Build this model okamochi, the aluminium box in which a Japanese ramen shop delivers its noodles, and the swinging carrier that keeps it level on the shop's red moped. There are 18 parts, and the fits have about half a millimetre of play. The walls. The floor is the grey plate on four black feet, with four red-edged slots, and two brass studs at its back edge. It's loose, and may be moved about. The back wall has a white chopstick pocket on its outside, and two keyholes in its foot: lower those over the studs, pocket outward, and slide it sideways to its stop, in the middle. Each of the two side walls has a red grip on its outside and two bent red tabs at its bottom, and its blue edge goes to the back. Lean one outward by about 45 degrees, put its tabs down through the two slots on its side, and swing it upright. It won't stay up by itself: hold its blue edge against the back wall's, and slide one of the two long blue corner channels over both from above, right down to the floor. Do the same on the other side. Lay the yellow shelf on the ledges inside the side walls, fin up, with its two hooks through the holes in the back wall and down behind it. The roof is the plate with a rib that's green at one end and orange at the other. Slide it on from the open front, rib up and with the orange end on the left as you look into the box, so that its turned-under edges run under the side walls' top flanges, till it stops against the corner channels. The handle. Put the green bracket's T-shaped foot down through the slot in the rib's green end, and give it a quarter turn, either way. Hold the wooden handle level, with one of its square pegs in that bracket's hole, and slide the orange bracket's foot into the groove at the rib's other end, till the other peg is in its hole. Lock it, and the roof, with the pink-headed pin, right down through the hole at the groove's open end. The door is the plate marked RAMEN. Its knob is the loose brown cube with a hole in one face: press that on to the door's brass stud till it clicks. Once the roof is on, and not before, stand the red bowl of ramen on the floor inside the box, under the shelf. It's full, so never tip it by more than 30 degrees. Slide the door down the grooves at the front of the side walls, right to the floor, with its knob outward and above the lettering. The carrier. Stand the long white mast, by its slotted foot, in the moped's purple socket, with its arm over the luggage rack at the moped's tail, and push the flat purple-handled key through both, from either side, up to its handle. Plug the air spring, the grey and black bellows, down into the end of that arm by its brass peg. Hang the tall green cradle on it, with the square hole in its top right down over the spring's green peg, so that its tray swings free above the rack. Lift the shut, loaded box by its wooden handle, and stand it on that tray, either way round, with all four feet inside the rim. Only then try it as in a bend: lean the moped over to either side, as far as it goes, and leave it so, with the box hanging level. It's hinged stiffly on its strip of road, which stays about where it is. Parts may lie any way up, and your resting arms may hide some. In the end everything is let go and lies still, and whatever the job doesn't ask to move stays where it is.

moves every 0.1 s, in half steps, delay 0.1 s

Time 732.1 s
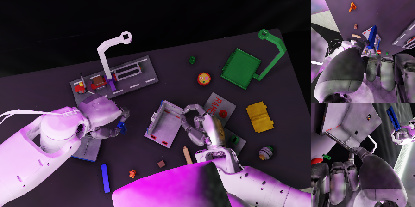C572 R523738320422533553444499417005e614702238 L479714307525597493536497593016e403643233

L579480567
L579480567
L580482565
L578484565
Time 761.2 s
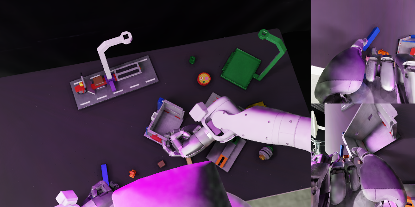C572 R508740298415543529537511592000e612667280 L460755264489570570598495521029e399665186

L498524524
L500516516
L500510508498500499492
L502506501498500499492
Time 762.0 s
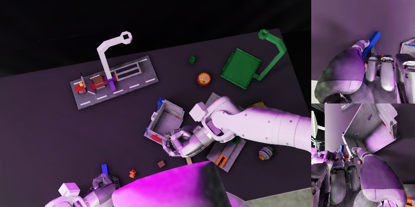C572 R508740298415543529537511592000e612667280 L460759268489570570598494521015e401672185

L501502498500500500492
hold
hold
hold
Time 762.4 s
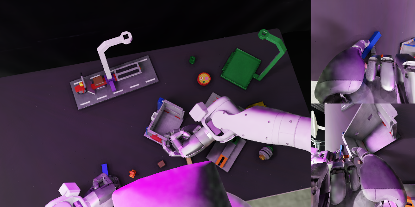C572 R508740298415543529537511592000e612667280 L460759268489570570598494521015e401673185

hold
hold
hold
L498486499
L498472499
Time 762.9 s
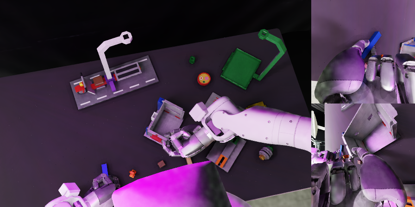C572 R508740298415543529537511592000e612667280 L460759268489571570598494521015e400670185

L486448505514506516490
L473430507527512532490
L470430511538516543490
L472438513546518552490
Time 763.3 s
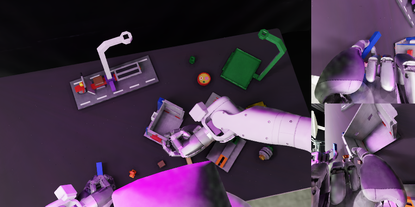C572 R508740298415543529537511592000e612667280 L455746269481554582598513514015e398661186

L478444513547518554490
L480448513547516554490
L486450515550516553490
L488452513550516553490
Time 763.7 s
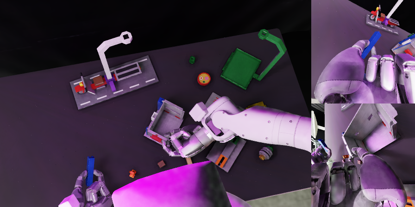C572 R508740298415543529537511592000e612667280 L450735272480511597587548513015e397657186

L492456514550514553490
L493458517550514551490
L497462518551514549490
L500464516551514549490
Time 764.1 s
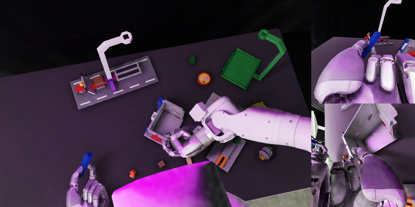C572 R508740298415543529537511592000e612667280 L448725276495467594564572528015e398663184

L504466518553516550490
L505468520553516550490
L509472521553516550490
L513474522553518550490
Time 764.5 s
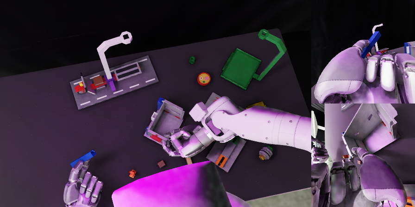C572 R508740298415543529537511592000e612667280 L449719280526437573539576552015e402672183

L516476525551518549490
L516478525553520550490
L520480524553522550490
L524482527551520549490e531556517
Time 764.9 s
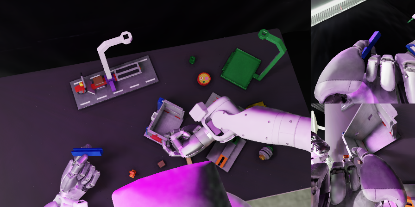C572 R508740298415543529537511592000e612667280 L453714285561431539522562575015e406682186

L528486528549522549490e534556522
L530490527548522550490
L533490530548524552490
L537492531545524554490
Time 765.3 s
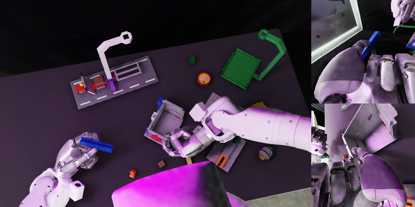C572 R508740298415543529537511592000e612667280 L460712290588453503517539590015e411692194

L541496532543524555490e521528551
L544498530543524555490e521524553
L547500532541524557490
L551500533540524559490
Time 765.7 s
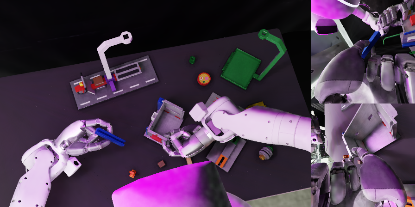C572 R508740298415543529537511592000e612667280 L470712296597498477523518596015e413695206

L555504536540522559490
L559508535538520560490
L563512536535518563490
L567514535533518563490
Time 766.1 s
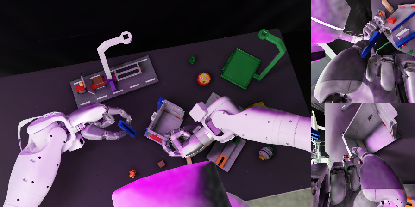C572 R508740298415543529537511592000e612667280 L483715303581549468534505594015e414692218

L555522527523512546490
L542528520515508529490
L522530510508504515490
L507524506e498492508
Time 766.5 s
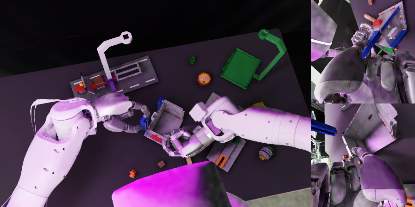C572 R508740298415543529537511592000e612667280 L492721307564571470540502592015e416691226

L499514502e493490502
hold
hold
hold
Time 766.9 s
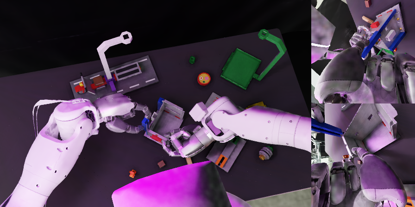C572 R508740298415543529537511592000e612667280 L492723307564571471540502592015e416691226

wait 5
L499498502500494500490
L499496502501488498490
L498498499501492498490
hold
hold
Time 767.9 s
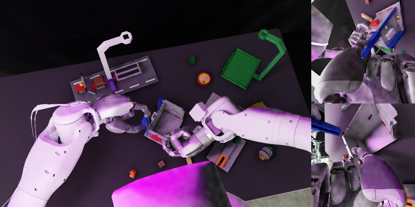C572 R508740298415543529537511592000e612667280 L492722307566571474535501594015e415691225

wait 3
L500508500
L500516500
L501520498
L502518501
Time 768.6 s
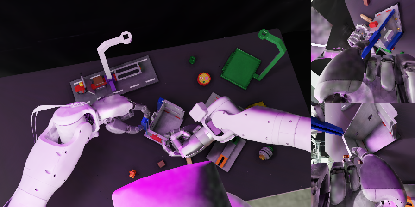C572 R508740298415543529537511592000e612667280 L492725307566571475535501594015e416691225

L502510501
hold
hold
hold
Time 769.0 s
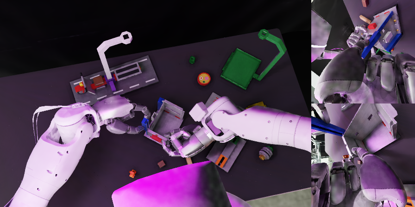C572 R508740298415543529537511592000e612667280 L492726307566571475535501594015e416692225

L500500500499500502490
L500498500
L500508500
L500516500
L501536498
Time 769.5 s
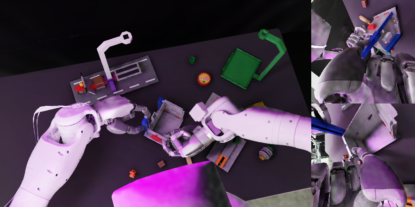C572 R508740298415543529537511592000e612667280 L492727307565571474535502594015e417692225

L501552498
L501556498e506500510
L500556500e505498514
L500550500
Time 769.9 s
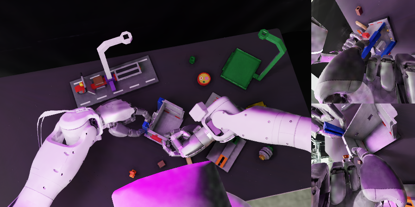C572 R508740298415543529537511592000e612667280 L492739307565571474535502594015e418693226

L501546498
L501532498
L500520500
L500508500
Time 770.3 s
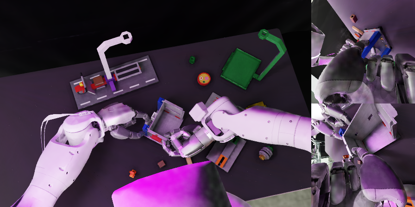C572 R508740298415543529537511592000e612667280 L492746307565571475535502594015e420694227

Le495492505
Le495492505
hold
hold
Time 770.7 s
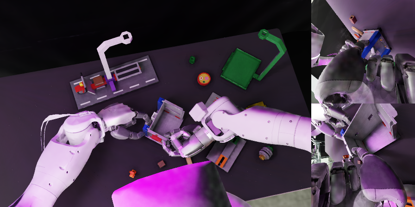C572 R508740298415543529537511592000e612667280 L492746307565571475535502594015e420694228

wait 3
R502500501501500498514 L500500500499500502514
R502500501501500498506
L500500500500500500496
L500500500500500500491
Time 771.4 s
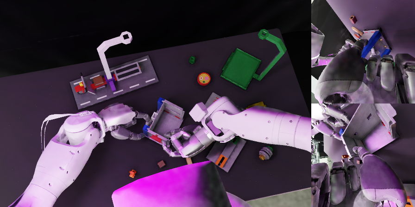C572 R508741298415544530537510592003e612667280 L492746307565572474535502594020e420694228

hold
hold
hold
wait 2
R502494501500500500525 L492502498500500500525
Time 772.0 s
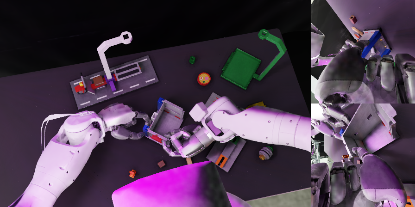C572 R508741298415544530538511592003e613667280 L492746307565572474535502594016e419694228

R504486501500500500525 L483504493500500500525
R504492501500500500513 L487504494500500500513
L496502499
hold
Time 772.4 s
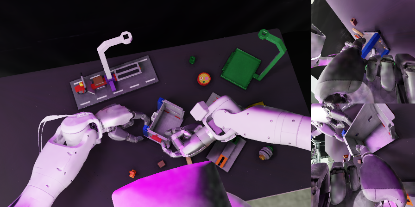C572 R509739298415544529538511592024e614666279 L490747306565572474535502594037e419693227

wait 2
R512500495 L496494501
R523500490 L491488504
R545498487500510500500 L479476509
R561494488498520501500 L472468511
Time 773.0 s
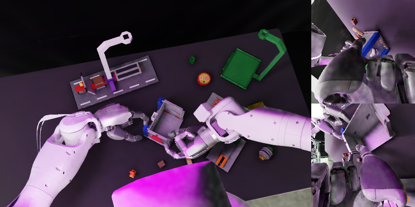C572 R514738297416543532540511591024e618664275 L488744307565572474535502594037e418692227

R575494506498552501500 L477476508
R579492523498580501500e572466426 L486486505e488480507
R586498527496590501500 L493492502e490484508
R586500527496590501500 L497498503
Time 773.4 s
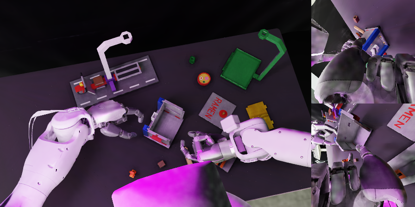C572 R530737300441543569579514559024e630660263 L484741308565572474535502594037e416689228

R586508526496590501500
R584512527496590501500
R581518524496588501500
R591528523493596502500
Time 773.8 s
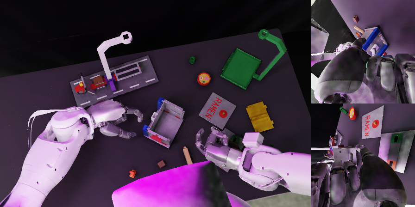C572 R544738306488544589599516505024e635665250 L484741308565572474535502594037e415689228

R608538529493612502500e483636365
R632548532491628502500e458650364 Le495488505
R649558530489636501500e431652373 Le492488506
R628562518489620503500e407634406
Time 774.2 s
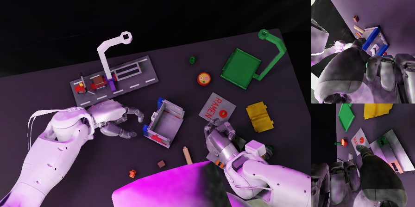C572 R564745313551547573575517437024e629685235 L485741308565572474535502594037e415688229

R573546514493580502500
R550536516497560503500
R534526513499540502500e430552475
R517516507498524501500e443538472
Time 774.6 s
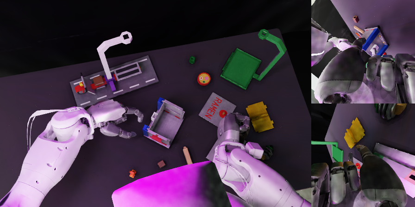C572 R577753317577549540537516409024e614703225 L485741308565572474535502594037e415688229

R506510500498512501500
hold
hold
hold
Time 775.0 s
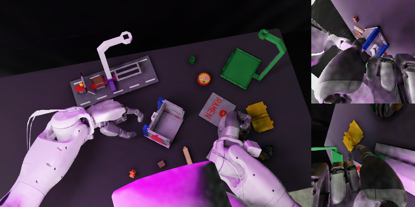C572 R578754317579550536532515407024e608706222 L485741308565572474535502594037e415687229

R511506505
R520512510
R527518514
R535522516e478510473
R528518512e471514469
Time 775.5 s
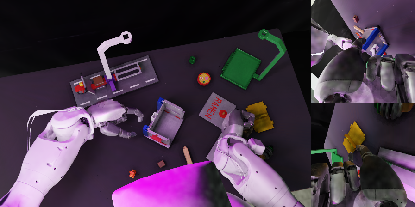C572 R584757320579549536533516407024e608707221 L485741308565572474535502594037e415687229

R516516502
R507510504499500502485
R503510503499500502485e473512484
R499506502500500500483e466514478
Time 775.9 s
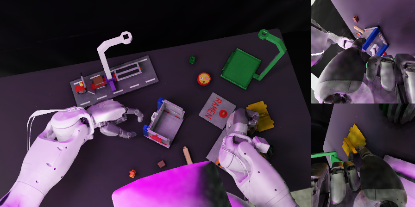C572 R586759321579550536532516407011e604708218 L485741308565572474535502594038e415687229

R499506498498500499490
hold
hold
hold
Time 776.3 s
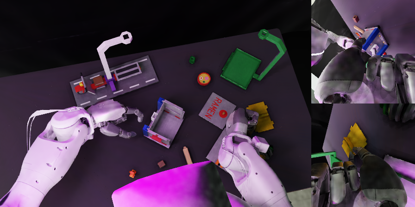C572 R586760321579550536532515407004e602709215 L485741308565572474535502594038e415687229

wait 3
R500486500
R500470500
R474448497513480506498e514488464
R446436492524458511498e526474441
R431442485532444511498
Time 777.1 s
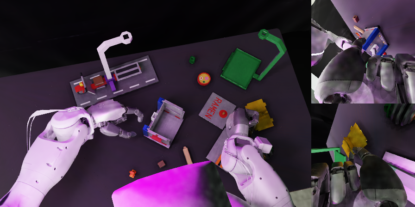C572 R580751320570550551546524414004e606706211 L485741308565572474535502594038e415687229

R425446486536434512498
R423452485535430509498
R425454486537430508498e552456500
R425456486536430506498e545464516 Le495488505
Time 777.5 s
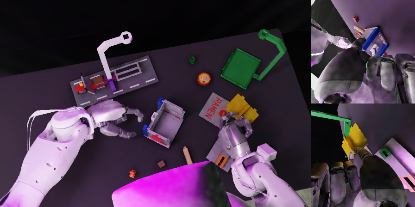C572 R563740317529534590577547458004e618696207 L485741308565572474535502594038e414687229

R427456486532430503498 Le494488507
R429458487532426498498
R428460489530426496498
R430464489527426493498e510500563
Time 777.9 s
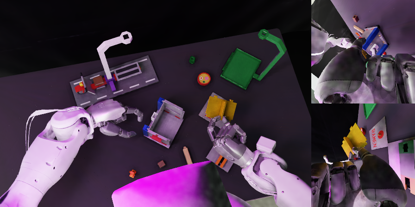C572 R547731314476511596585550516004e626691217 L484741309565572474535502594038e414686230

R432466490524426488498e500504570
R434468492520428481498 L495484509506496508500
R434470492517428476498 L493472519514494518500
R434476492509430467498 L502452546529488539500
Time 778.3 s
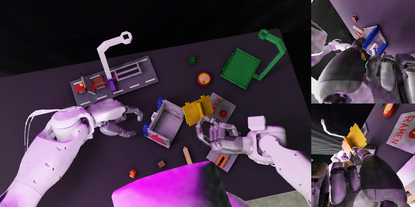C572 R533726311429506570567533566004e627687237 L484738310560577479533500594038e413684230

R435480495503434457498e507388680 L514436570541480555500
R443490497496446447498 L546442583546478560490
R443496497487448434498e431280715 L571460588547478563490e547490579
R463516500482458431498e406282692 L582478572536484549495e562496583
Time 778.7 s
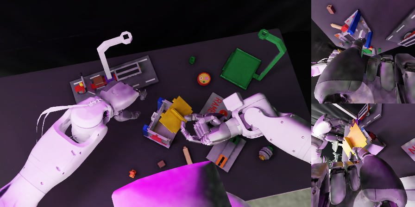C572 R518723308412524541546523586004e623673264 L492728328520597516521480596030e416681237

R487536511479468424498e380280673 L576492556527488536500
R518548526487482432498e399320626 L553502535517494523500
R539554538496492445498e424366583 L536502518509498513500
R543536539504498464498e455416542 L514502510505498505500
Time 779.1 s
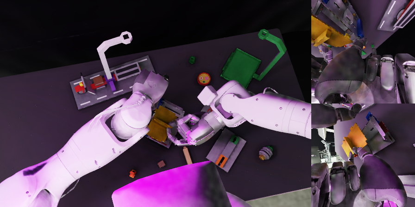C572 R515730307418551525539519590004e613656282 L503727337500595530519470594030e426681248

R516506517503500488498 L506500502
hold
hold
hold
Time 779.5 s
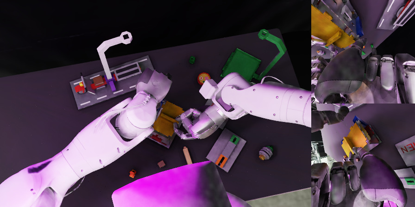C572 R517730310421555526541516590004e609648286 L504727337500595531520470593030e427681249

R497504497
R497508495501500502498
R499506496
hold
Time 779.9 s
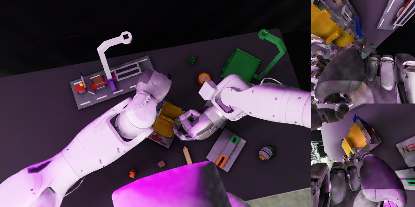C572 R517732309420554526540516590004e609649286 L504727337500595531520470593030e427681249

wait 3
R500498500
R500504500
R500512500
R500516500
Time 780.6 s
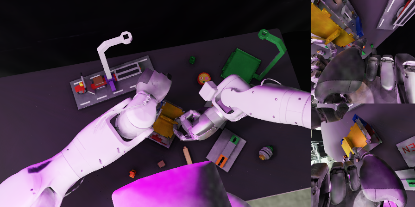C572 R517733309420554526540516590004e609649286 L504727337500595531520470593030e427681249

R500516500
R500514500
R500512500
R498514499
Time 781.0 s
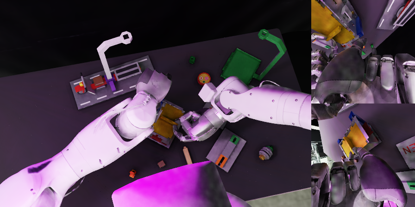C572 R517736309420554526540516590004e607651287 L504727337500595531520470593030e427681249

R498518499
R500526500
R500532500
R499526498e497528497
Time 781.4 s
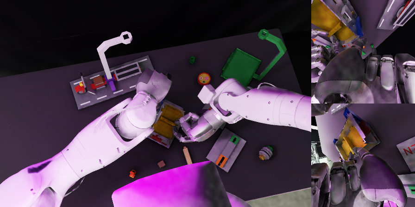C572 R517741309420554526540516590004e606654287 L504727337500595531520470593030e427681249

R499518498e501524496
R502510501
hold
hold
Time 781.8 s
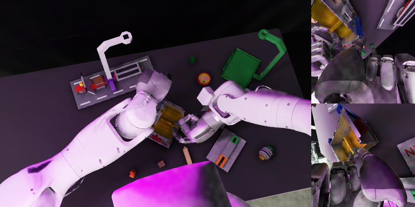C572 R517743309420554526540516590004e606657287 L504727337500595531520470593030e427681249

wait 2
R500500500502498499498
hold
R493500504
R486500506
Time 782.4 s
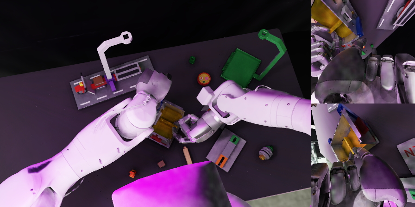C572 R516743309420554526540515591004e606657287 L504727337500595531520470593030e427681249

R491498504
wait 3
R499500502
R498498501499500498498
R498504499
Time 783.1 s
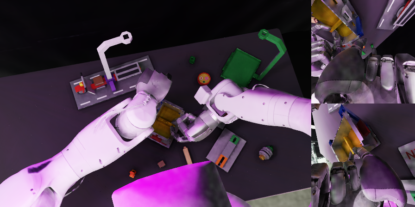C572 R515743310421555526540515590004e604657287 L504727337500595531520470593030e427681249

R498510499
R500508500
hold
hold
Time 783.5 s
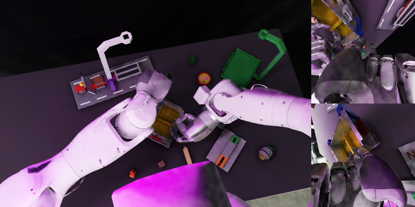C572 R515744310421555526540515591004e604658288 L504727337500595531520470593030e427681249

hold
R499498502
hold
R498500501
R498502501
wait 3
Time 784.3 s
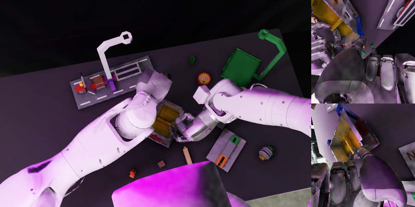C572 R514744310421555526540515591004e603658288 L504727337500595531520470593030e427681249

hold
R500494500501500498498
R498488501
R498492501
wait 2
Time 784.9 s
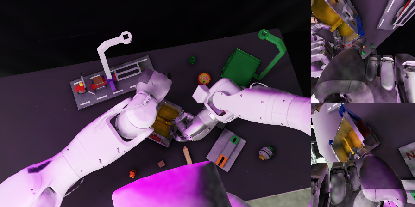C572 R514743310421556526540514591004e603657288 L504727337500595531520470593030e427681249

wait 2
R498500499
R498504501
R499510502
R500508500
hold
